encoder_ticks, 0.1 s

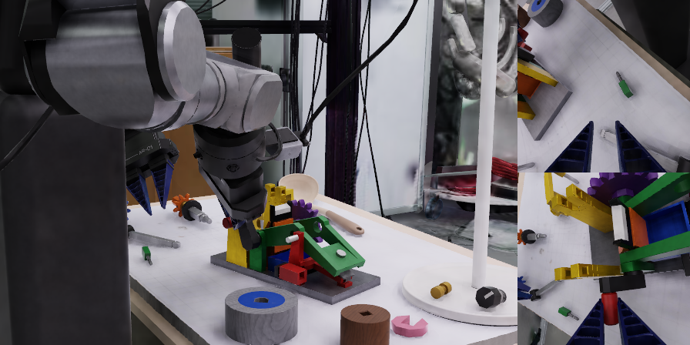R joints 8 -24 43 -116 -21 45 -57, 207 30 93, 38 60 -71, 18 -80 -58, 16. L joints 5 36 3 -78 85 88 -115, 164 236 72, -12 -77 -63, -75 48 -45, 24. Camera -261 -909 385, 47 86 -21, 88 -48 0
2142,1777,2538,724,1811,2565,1403,16,2102,2452,2077,1164,3021,3051,745,24

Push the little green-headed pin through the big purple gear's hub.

2142,1777,2538,724,1811,2565,1403,0,2089,2446,2072,1212,3025,3061,670,24
